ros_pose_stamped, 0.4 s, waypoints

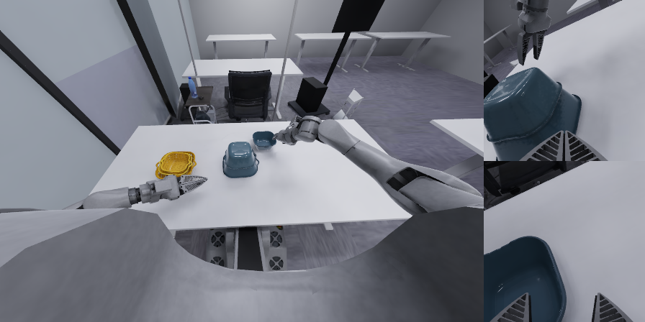R 522 -202 101, 65 7 -75, -24 -93 -29, 58. L 215 200 136, 47 -80 -37, -84 -28 -46, 0. Base. Head 0 51. Camera -113 25 672, 63 0 -77, 0 -100 -1
right_pose: {position: {x: 0.5219, y: -0.2024, z: 0.1014}, orientation: {x: -0.922, y: 0.166, z: -0.337, w: 0.097}}
right_gripper: {position: 0.0585}
left_pose: {position: {x: 0.2146, y: 0.2002, z: 0.1356}, orientation: {x: 0.587, y: -0.581, z: 0.545, w: 0.144}}
left_gripper: {position: 0.0000}
base: {forward: 0.0000, left: 0.0000, turn_left: 0.000}
head: {pan: 0.000, tilt: 0.884}

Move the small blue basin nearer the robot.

right_pose: {position: {x: 0.5244, y: -0.2036, z: 0.1027}, orientation: {x: -0.922, y: 0.165, z: -0.337, w: 0.096}}
right_gripper: {position: 0.0603}
left_pose: {position: {x: 0.1668, y: 0.2100, z: 0.1342}, orientation: {x: 0.404, y: -0.717, z: 0.569, w: -0.006}}
head: {pan: 0.000, tilt: 0.881}
